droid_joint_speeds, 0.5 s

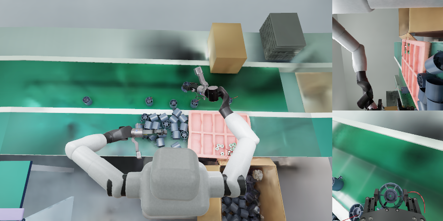R joints 55 33 -66 -63 74 33 5, 631 -115 139, 56 50 -66, 46 -85 -25, 53. L joints -60 53 116 -88 56 -25 55, 291 43 173, 0 -100 0, 0 0 -100, 34. Camera 32 29 1347, 32 0 -95, 0 -100 -1

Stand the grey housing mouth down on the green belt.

[0.04, -0.29, -0.15, 0.40, -0.42, -0.15, -0.01, 0.83, 0.00, 0.00, 0.00, 0.00, 0.00, 0.00, 0.00, 0.49]
